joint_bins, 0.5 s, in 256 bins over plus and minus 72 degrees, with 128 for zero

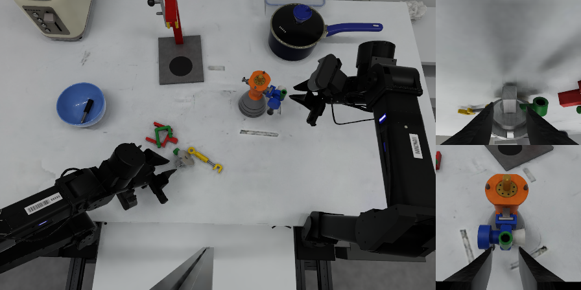R joints -6 82 77 -62 -41 -61, 327 -227 157, 34 63 -70, 89 -46 1, 26. L joints -48 54 24 -18 4 -174, 168 88 39, 37 -55 -75, 83 55 0, 28. Camera -10 -33 769, 31 -1 -95, 1 -100 1

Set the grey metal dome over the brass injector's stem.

128 128 128 128 128 128 75 127 141 126 143 127 127 83
